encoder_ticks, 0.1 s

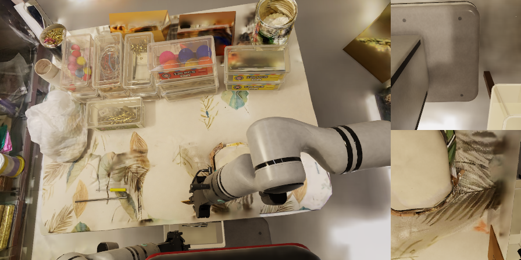R joints 59 99 -139 -110 66 68 185, 170 51 104, -10 44 -89, -99 2 12, 1. L joints 30 -106 130 120 145 74 -292, 54 97 -18, -3 -44 -90, 100 -2 -3, 2. Camera 156 -19 715, 28 8 -96, -9 -99 -11
2718,3169,466,791,2804,2826,4148,1,2386,837,3525,3418,3699,2895,-1270,2

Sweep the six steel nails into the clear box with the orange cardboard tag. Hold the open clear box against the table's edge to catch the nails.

2712,3153,472,788,2814,2825,4133,0,2386,837,3525,3418,3699,2895,-1270,0
